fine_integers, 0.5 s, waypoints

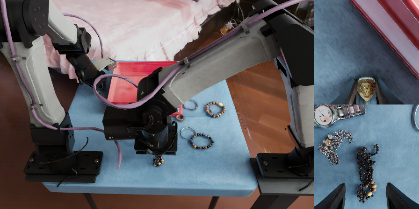R 39 61 48, 31 -2 -95, -3 -100 1, 45. L 333 282 18, 26 -22 -94, -65 -76 0, 19. Camera -314 47 557, 72 3 -70, 2 -100 -1
3914,6052,4753,30832,-435,4963,4515,33312,28157,1840,28033,-10259,4919,1928

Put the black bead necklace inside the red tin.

3953,6007,2664,30760,-627,5331,4558,33265,28156,1825,28033,-10259,4920,580
